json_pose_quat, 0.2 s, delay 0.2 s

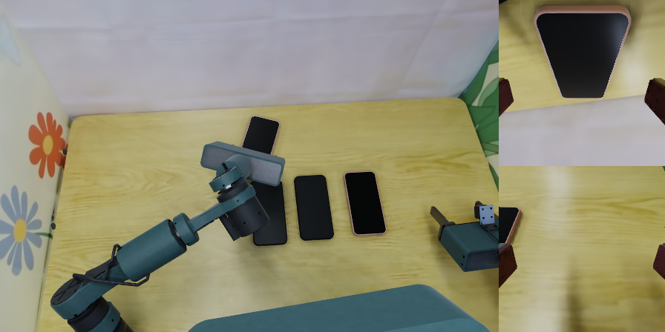R 316 -417 93, 78 0 -62, -3 -100 -4, 86. L 517 -30 69, 51 -24 -82, 43 90 0, 86. Camera 142 38 870, 40 -6 -91, -16 -99 0
{"right": {"position": [0.316, -0.417, 0.093], "rotation": [0.012, -0.901, 0.022, -0.433], "gripper": 0.086}, "left": {"position": [0.517, -0.030, 0.069], "rotation": [0.289, 0.208, 0.932, -0.066], "gripper": 0.086}}

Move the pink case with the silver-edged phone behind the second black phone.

{"done": true}
